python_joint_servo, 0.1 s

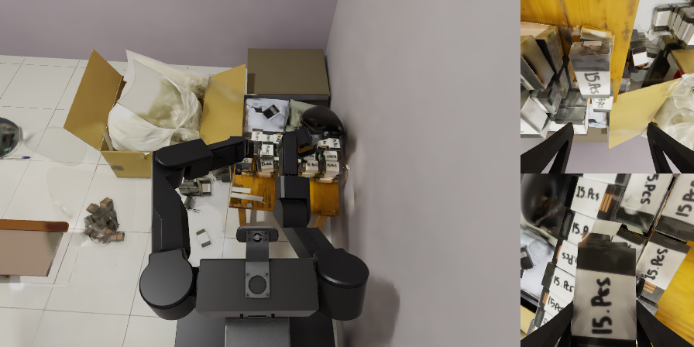R joints -51 -13 -9 -58 9 -73 72, 605 -207 170, 38 -20 -90, -90 -29 -32, 50. L joints 82 -11 -107 66 -63 -50 33, 604 61 140, 41 0 -91, 2 100 0, 69. Camera -142 7 1247, 50 -2 -86, -1 -100 2
right.servo_j([-0.890, -0.229, -0.152, -1.005, 0.163, -1.270, 1.253])
right.gripper.move(0.050)
left.servo_j([1.427, -0.191, -1.873, 1.154, -1.103, -0.881, 0.574])
left.gripper.move(0.069)

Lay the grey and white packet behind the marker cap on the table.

right.servo_j([-0.885, -0.233, -0.149, -1.022, 0.161, -1.268, 1.250])
right.gripper.move(0.034)
left.gripper.move(0.070)
